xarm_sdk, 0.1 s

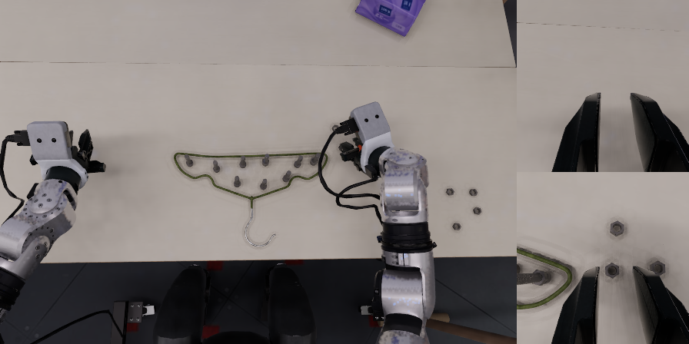R 413 -144 42, 50 30 -81, 51 -86 -1, 25. L 335 332 84, 84 21 -51, 24 -97 0, 22. Camera 151 24 719, 26 -1 -97, 15 -99 5
right.set_servo_cartesian([412.5, -144.3, 41.9, -179.4, -35.5, 30.3])
right.set_gripper_position(252)
left.set_servo_cartesian([334.8, 331.5, 84.5, -179.5, -59.4, 13.2])
left.set_gripper_position(226)

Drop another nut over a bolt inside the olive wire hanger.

right.set_servo_cartesian([411.7, -143.5, 28.4, -179.4, -35.4, 32.1])
right.set_gripper_position(258)
left.set_servo_cartesian([338.9, 333.5, 93.4, -180.2, -61.3, 14.4])
left.set_gripper_position(230)
